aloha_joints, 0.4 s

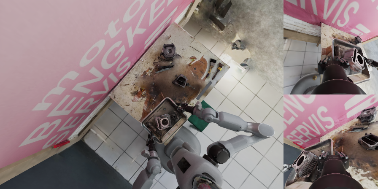R joints -138 26 94 137 117 -23 20, 387 -291 189, 72 29 -63, -7 -87 -48, 25. L joints -6 -36 41 -138 -144 3 -68, 376 8 192, 45 -46 -77, -7 -88 48, 24. Camera 578 -99 1499, 5 -6 -100, -75 -67 1
[-0.111, -0.624, 0.707, -2.409, -2.508, 0.061, -1.181, 0.23, -2.400, 0.456, 1.632, 2.394, 2.042, -0.397, 0.349, 0.25]

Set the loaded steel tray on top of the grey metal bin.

[-0.165, -0.564, 0.640, -2.421, -2.629, 0.109, -1.193, 0.26, -2.378, 0.506, 1.743, 2.385, 2.124, -0.521, 0.359, 0.26]
